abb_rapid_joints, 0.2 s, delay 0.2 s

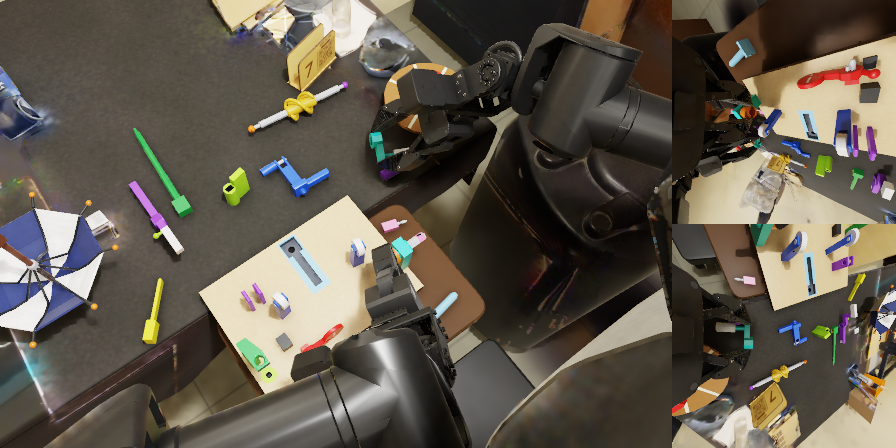R joints -14 -37 31 -111 14 44 46, 484 -149 55, 44 41 -80, 88 -37 30, 46. L joints -52 34 -101 -134 -150 -71 -34, 317 -42 70, 61 -45 -66, 74 1 67, 23. Camera 134 182 787, 35 -24 -91, -58 -82 0
T_ROB_R: MoveAbsJ [-14.1,-36.7,30.9,-111.2,14.4,44.3,46.0], vmax, fine, tool0;
T_ROB_R: g_MoveTo 46.1;
T_ROB_L: MoveAbsJ [-52.3,34.0,-101.0,-134.4,-150.3,-70.6,-34.3], vmax, fine, tool0;
T_ROB_L: g_MoveTo 22.9;

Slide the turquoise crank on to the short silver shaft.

T_ROB_R: MoveAbsJ [13.3,-55.3,26.5,-129.0,20.4,24.8,29.3], vmax, fine, tool0;
T_ROB_R: g_MoveTo 0.3;
T_ROB_L: g_MoveTo 0.0;
